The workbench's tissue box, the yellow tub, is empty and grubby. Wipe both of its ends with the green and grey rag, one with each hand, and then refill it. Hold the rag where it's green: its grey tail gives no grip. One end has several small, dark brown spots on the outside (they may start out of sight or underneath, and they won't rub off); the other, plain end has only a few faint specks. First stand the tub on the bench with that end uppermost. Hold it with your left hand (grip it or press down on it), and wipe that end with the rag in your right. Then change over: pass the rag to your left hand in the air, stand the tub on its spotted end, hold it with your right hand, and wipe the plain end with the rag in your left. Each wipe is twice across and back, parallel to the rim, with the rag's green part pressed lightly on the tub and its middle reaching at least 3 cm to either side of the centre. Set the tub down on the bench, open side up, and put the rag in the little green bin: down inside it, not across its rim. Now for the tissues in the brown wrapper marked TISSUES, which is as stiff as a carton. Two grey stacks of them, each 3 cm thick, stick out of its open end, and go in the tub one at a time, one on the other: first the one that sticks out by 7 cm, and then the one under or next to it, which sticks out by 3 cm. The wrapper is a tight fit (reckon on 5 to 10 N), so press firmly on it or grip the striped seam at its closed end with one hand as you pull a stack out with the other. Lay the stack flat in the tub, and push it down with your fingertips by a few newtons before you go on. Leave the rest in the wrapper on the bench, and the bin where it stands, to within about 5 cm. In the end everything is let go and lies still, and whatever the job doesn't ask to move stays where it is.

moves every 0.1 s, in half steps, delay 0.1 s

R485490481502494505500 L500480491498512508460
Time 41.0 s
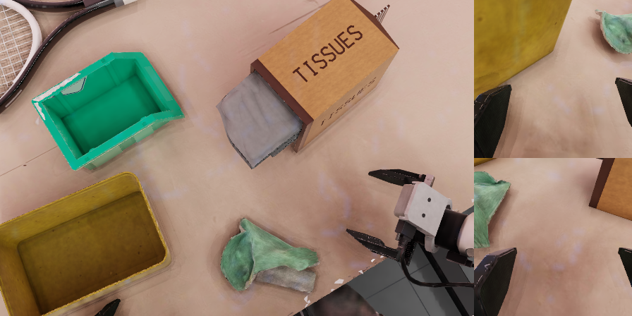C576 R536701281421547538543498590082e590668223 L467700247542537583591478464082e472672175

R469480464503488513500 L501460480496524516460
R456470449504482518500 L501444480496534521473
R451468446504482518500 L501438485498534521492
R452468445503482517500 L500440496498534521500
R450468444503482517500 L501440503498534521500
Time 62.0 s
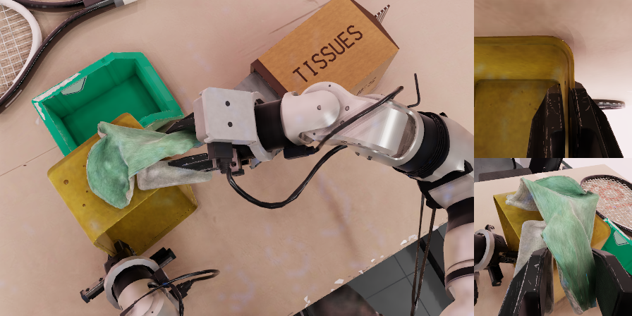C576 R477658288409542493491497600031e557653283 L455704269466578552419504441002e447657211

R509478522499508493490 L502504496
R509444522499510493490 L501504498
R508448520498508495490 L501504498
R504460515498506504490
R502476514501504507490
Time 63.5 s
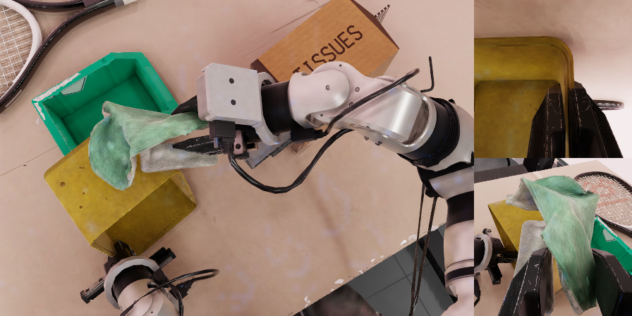C576 R479652291411545496495498600031e556649284 L455704269466578552420505440002e447657210

hold
R508496511504504513490 L501502498500502500540
R513492522506506528490 L501502498500502500540
R520490528511508537490 L496488509505500503540
R519486525513508540490 L493482514509498504540
R516486517513508538490 L509470491507500504530
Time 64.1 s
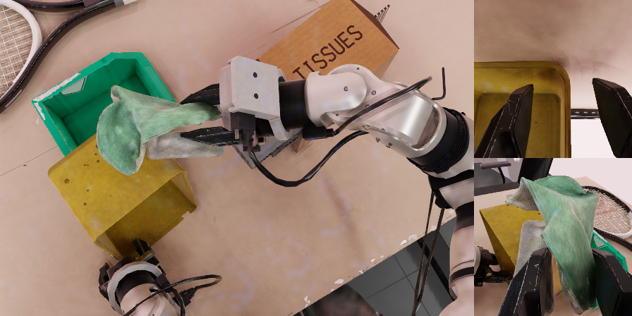C576 R481653295405532501500496600031e561655281 L457707267468581549419504441053e447657210

R513490513513508533490 L529462465505500503515
R513492511510508530490 L545458446
R508492506508504520490 L534472463
R511496505509506522490 L543472477500500491500
R516504508510510530490 L560474483498500481500
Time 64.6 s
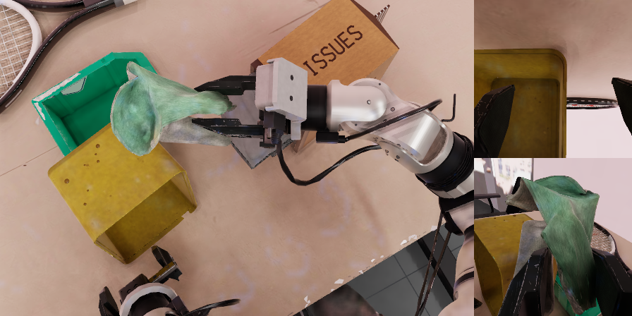C576 R484652299401510508507491599031e566664276 L462700260467579552419505441076e446656207

R513508504508508524490 L552480486497500483500
R514498503512508526490 L543490517498500477500
R521500504513510529490 L539498546498498468500
R517504502506508523490 L528502538495498473500
R521502502508510524490 L523484529497494470500
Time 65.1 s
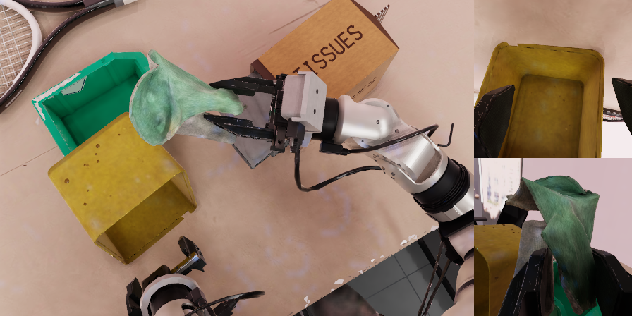C576 R487653301402490516517489598031e568672268 L472696264481583552421518441076e447658211

R524502501508512529490 L524462528499492466500
R533506501510516534490 L530440529503490459500
R535502497512516535490 L530430524505490458500
R525502495509510522490 L521450511504494469500
R510500494505504512490 L519444507505494471500
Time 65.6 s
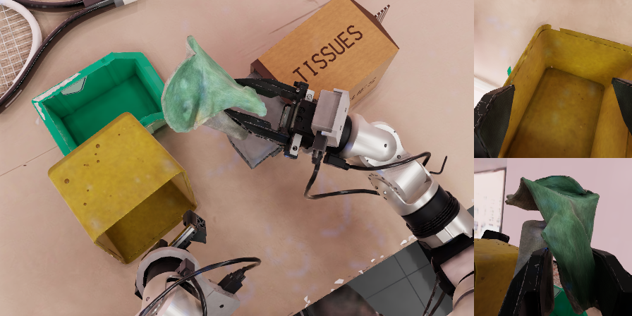C576 R493653303408469525530489595031e567679260 L477688270497585552431536437076e447655215

R499500493 L519434507506492470500
R497504492 L518438509505492471500e494466504
R497504492 L515438505505492471500e493464501
R496504491 L516432504504490469500
R496504491 L517440502504492470500
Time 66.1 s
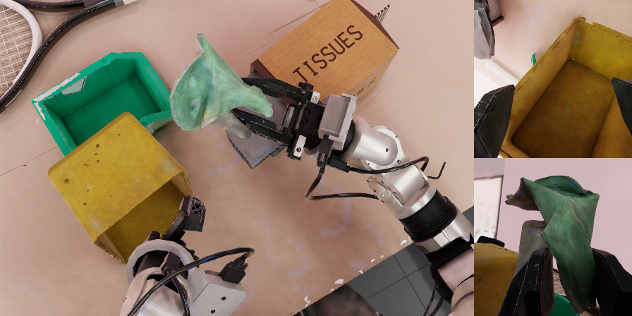C576 R494653303411463527533488594031e567680259 L480675272511582557443552436076e445649216

R497502492 L515432505506490470500
R498502495 L513426506507488468500
L508440506504488473500
L509442509505486471500e498472504
L509436513505484467500e499470506
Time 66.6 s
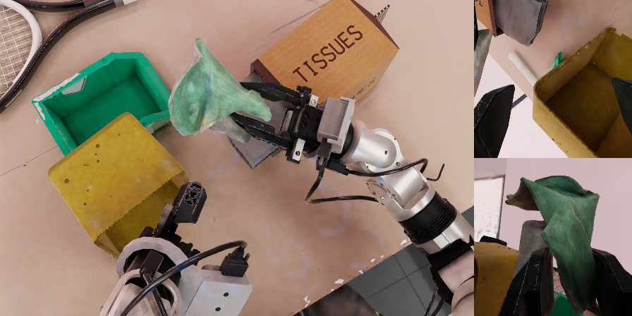C576 R494653302411464526532488594031e567680258 L484660272525574562462567436076e445645217

L506432519506480461500
L507436521506478456500
L503442526507474459500
L499446529509474460500
L496456531508472462500
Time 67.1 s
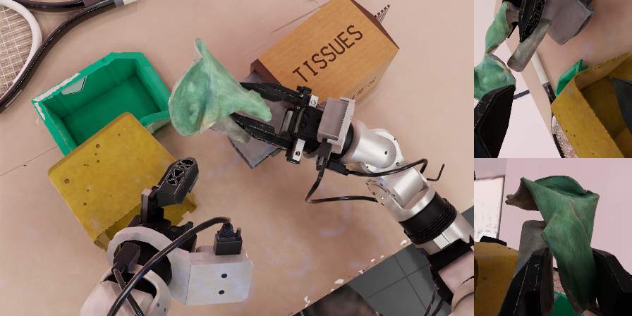C576 R494653302411464526532488594031e567680258 L486647276534563570490576436076e445641221

L493462532507472463500
L493474523504480475500
L490480524503480477500
L490482524504480478500
L492484525504480478500
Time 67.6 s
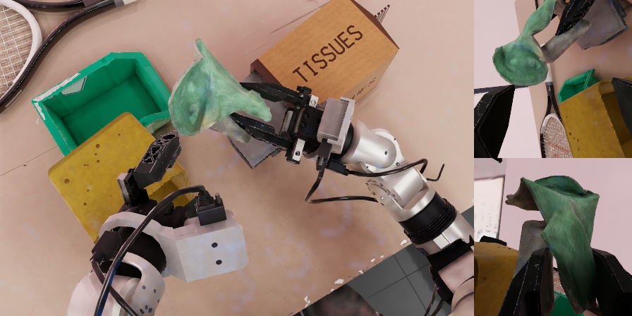C576 R494653302411464526532488594031e567680258 L486641281534552578517578440076e447641225

L491490518503486486500
L491492518504486488500
L491490518504486488500
L492490521504484487500
L489490521504484487500
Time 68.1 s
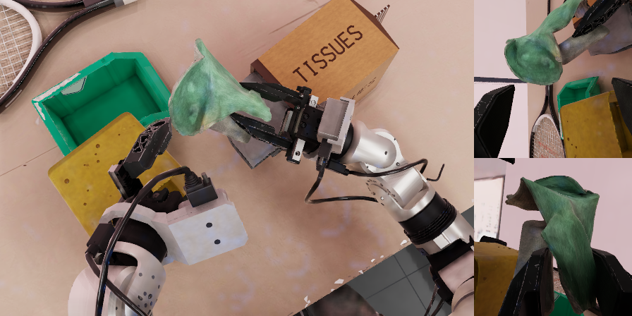C576 R494653302411464526532488594031e567680258 L485639285532547582532576443076e448642229

L490492520504486488500
L491492513504490493500
L493494510502494496500
L495494506
L496494504
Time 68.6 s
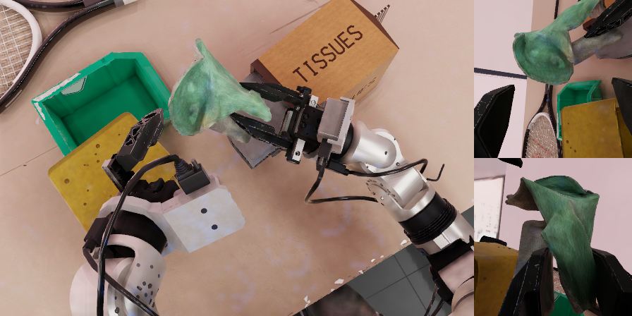C576 R494653302411464526532488594031e567680258 L484639287530545584540574446076e449643231

L496494504
L496494504
L498494504
L499496502
hold
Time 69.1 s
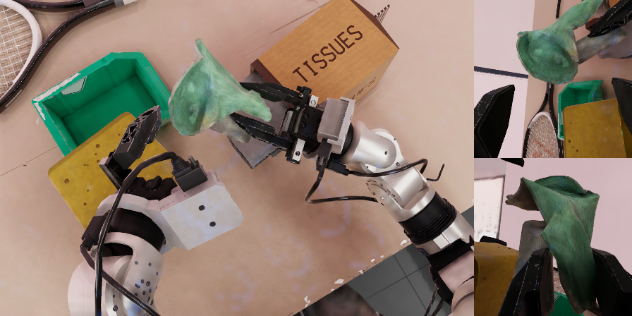C576 R494653302411464526532488594031e567680258 L484638288529544585541574447076e449643231

hold
hold
L502506523496498498500
L504510542495496497500
L503510544495496497500
L502514537
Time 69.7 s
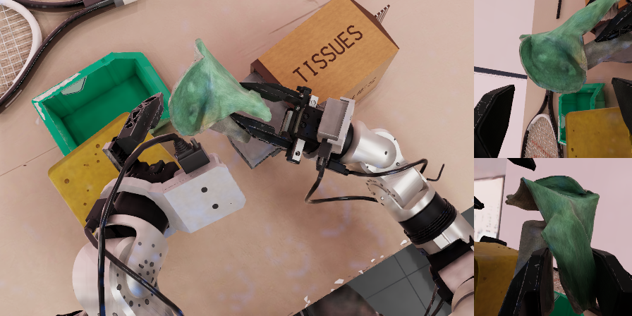C576 R494653302411464526532488594031e567680258 L485639292529545584542573446076e451642233

L505514530
L507512526
L507510521
L506508519
L506508514
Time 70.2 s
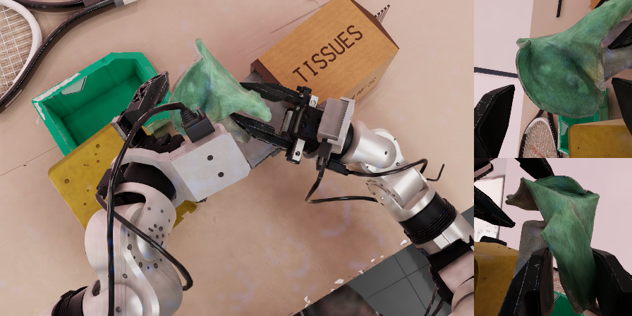C576 R494653302411464526532488594031e567680258 L486642298528546584543572446076e453644237

L504506513
L504506513
L505506512
L505504507
L504502502
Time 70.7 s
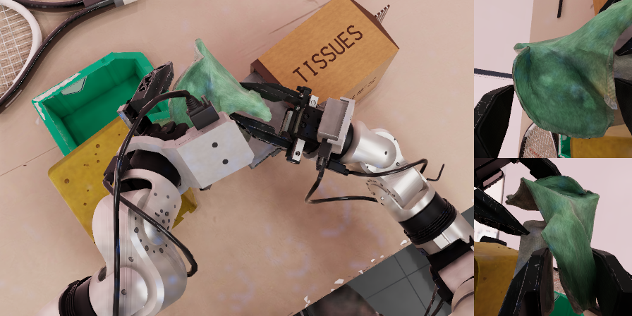C576 R494653302411464526532488594031e567680258 L487644301528546584543572446076e454645238

hold
hold
hold
L502500501500500500460
L502500501500500500460
L500500500500500500460
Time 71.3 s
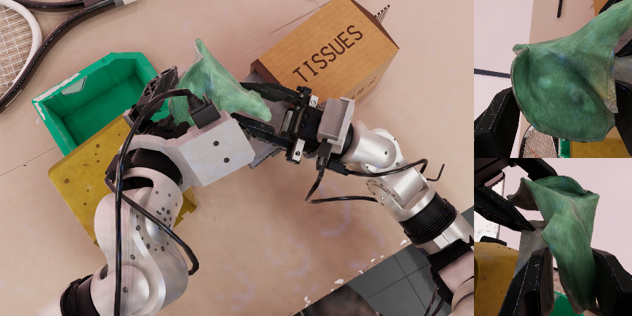C576 R494653302411464526532488594031e567680258 L487644301528546584543572446062e455645238

L498498499500500500460
L498498499500500500460
L498498499500500500460
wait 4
R500500500500500500530
R500500500500500500530
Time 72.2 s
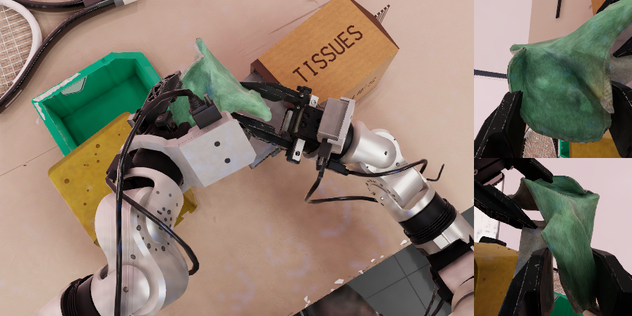C576 R494653302411463526532488594033e567680258 L487644301528547584543572446052e455645238

R499500502498500499524
R499500502500500500506
hold
hold
hold
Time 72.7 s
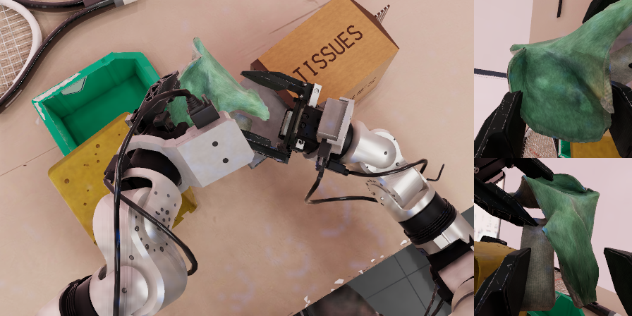C576 R494653302410464526532488594059e568680258 L487644301528546584543572446052e454645238

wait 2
R527486491
R552474481
R571462475
R550464480
R538480478510496494500
R532494476519496485500
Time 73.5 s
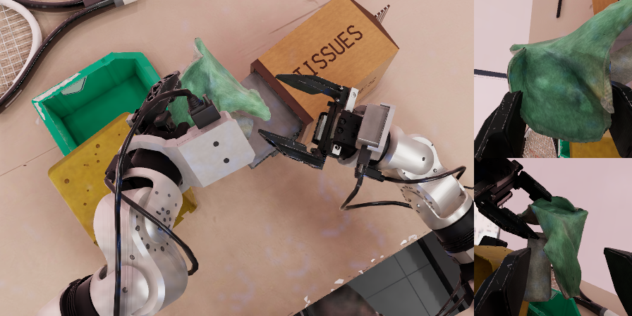C576 R504649299410464525532487594059e576678255 L487644301528546584543572446052e454645238

R522508478528496476500
R505514480533494474500
R494524486535494470500 L487478491501498485490
R489532490533496470500 L471456481499498470490
R486536488533496470500 L465448476498498459490
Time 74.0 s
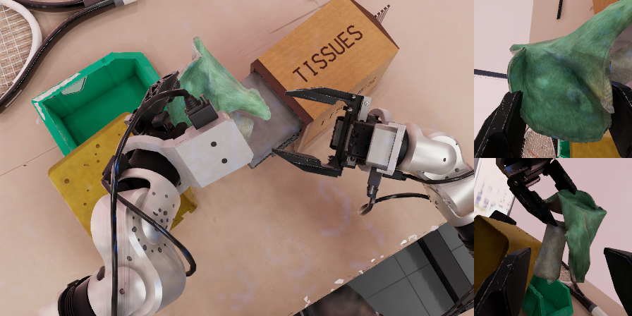C576 R506652294404475515524465591059e580675255 L487643301529546584544572446052e454645238

R486536488534496468500 L468454479495498455490
R485536490536494469500 L479464480494498454490
R485536490535494470500 L482470482493498456490
R486536488535494470500 L487478485491498455490
R486536488535494470500 L491482487491500455490
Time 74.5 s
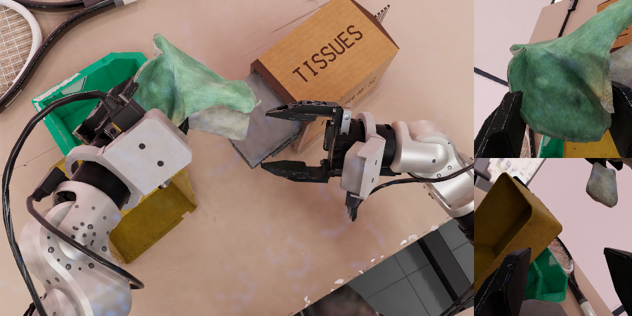C576 R502660291400496506507436577059e580672258 L480632297541536584567551446052e453645236

R487534487535492470500 L493484487490500457490
R485532486536492473500 L496486487490500457490
R487532487537492471500 L497494492492500471490
R486530484537492471500 L498500495494502486490
R486530484537492471500 L499506497
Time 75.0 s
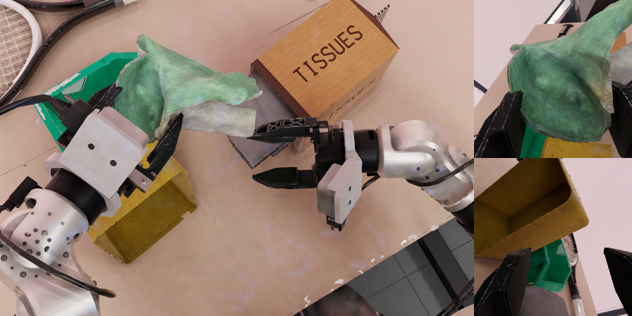C576 R499668289401516501487419557059e580670262 L479628295549527583579528445052e454646237

R486530484534492472500 L501508498
R488530487534492472500 L501506498
R488530487534492472500 L501504498
R487528489536492473500 L501504498
R487528489536492473500 L500504500
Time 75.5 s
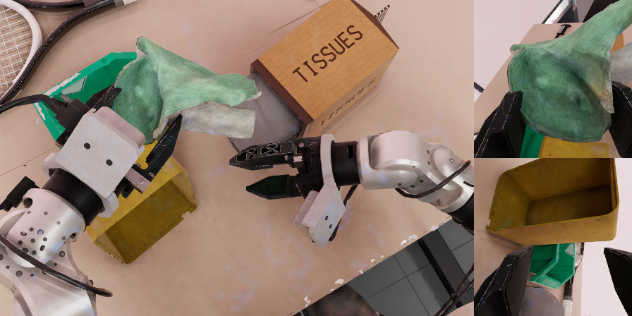C576 R497674285406535500466411531059e579668265 L479629295550528582579526444052e454646237

R489528490536492473500
R489530490536492473500
R491530491536492473500
R490530493536492473500
R489528495536492473500
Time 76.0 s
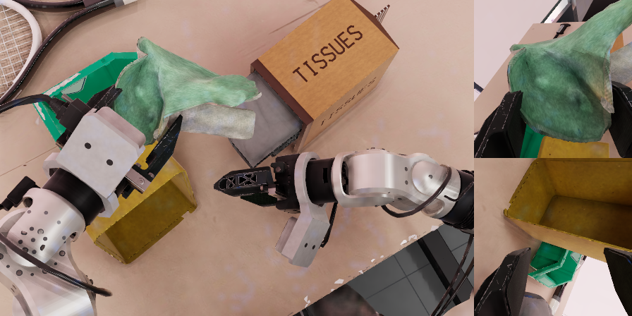C576 R494679283414551503449414505059e576666269 L479629295550528582578526444052e454646237

R488528496536492473500
R488530496536492473500e470510512
R490530497537494476500e469512509
R491530500537494476500
R492528503539492475500 Le493494492
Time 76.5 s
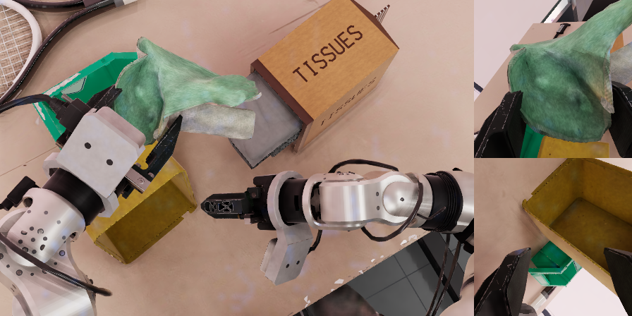C576 R492685282425565512434428479059e570666273 L479629295550528582578526444052e454646237

R490528502539492475500 Le493494492
R490530502539492475500
R491530504538494477500 L504498500
R490530506538494477500
R491530509539494475500
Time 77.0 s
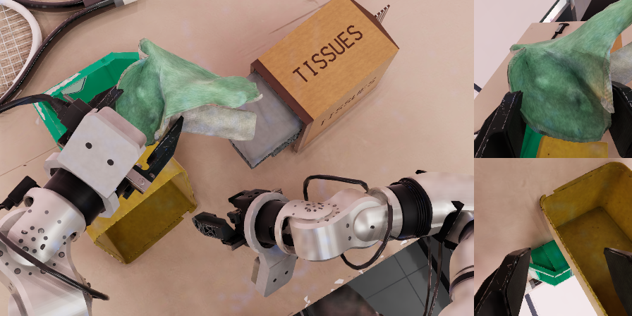C576 R490691281437572528425453453059e561667275 L479629295550529582578525443052e453646236

R490530511539492475500
R492530512537494476500
R495526511532494480500
R495518511528496485500
R497510510517498493500
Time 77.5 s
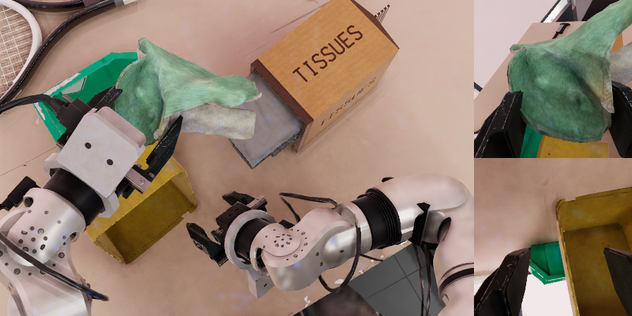C576 R488696283447573543423481439059e554668276 L479629295550528582578525443052e453646236

R496508509515500492500
R496510512518500491500
R496512513521498488500
R494512508521496490500
R496506509514498494500
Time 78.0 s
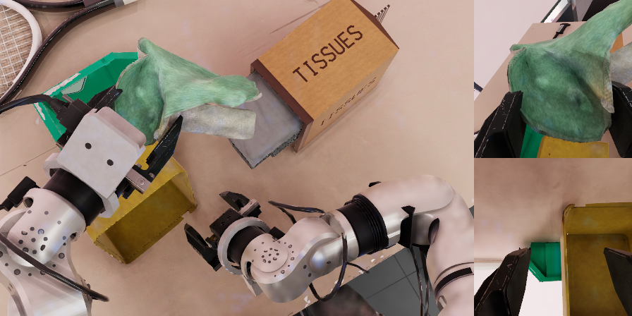C576 R487699284451570551425494434059e551668275 L479629295550528582578526443052e453646236

R496502507507500499500
R497498505
R497496505
R498496504
R498496504
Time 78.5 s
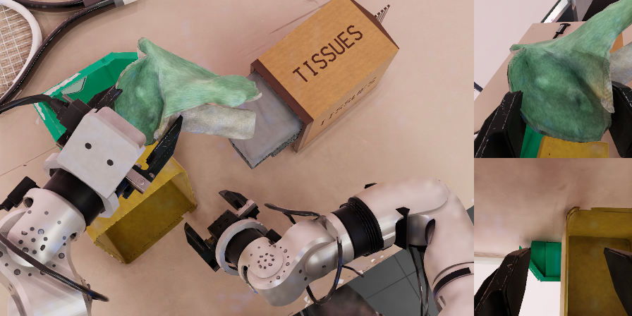C576 R487699284452569554425499433059e550668275 L479629295550528582578526443051e453646236

R498496504
R498498504
hold
hold
hold
hold
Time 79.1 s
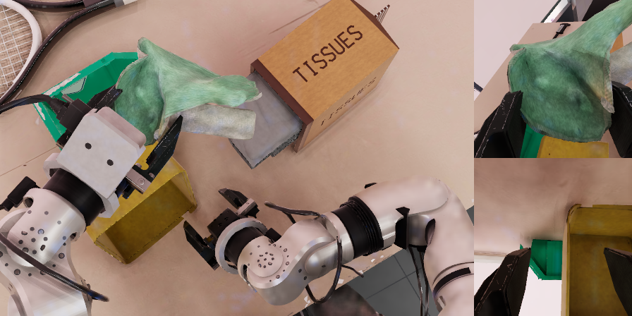C576 R487699285451569554425499434059e549668275 L479629295550528582578526443051e453646236

hold
R489506513500502500482
R479512523502502501482
R478514531502502501489
R479512528
R482510522
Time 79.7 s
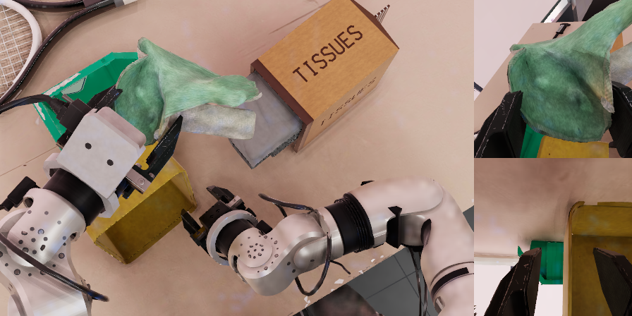C576 R484701288452568555424499435042e548668275 L479629295550528582578526443051e453646236

R486506520
R487504516504500500500
R488504514
R488504514
R487504512
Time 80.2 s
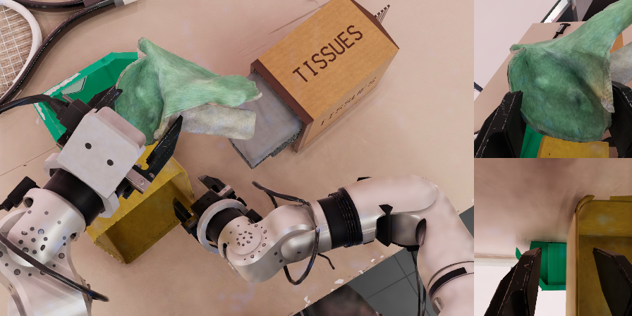C576 R481703292452568556424499435041e546668275 L479629295550528582578526443051e453646236

R494504508
R497502505
hold
hold
hold
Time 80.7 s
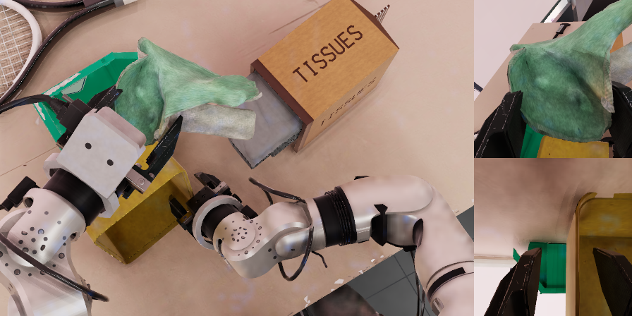C576 R480703293452568556424499435041e545668275 L479629295550528582578526443051e453646236

hold
R498498499502498501460
R500500500500500500460
R500500500500500500474
R500500500500500500494
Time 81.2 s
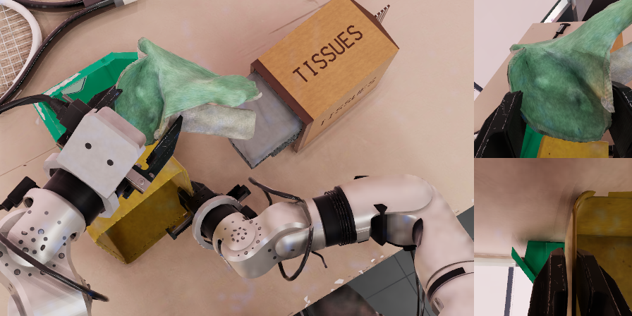C576 R479703293451567556424499434005e545667275 L479629295550528582578526443051e453646236

R504502500
R504502500
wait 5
R500484500
R500466500
R498442499
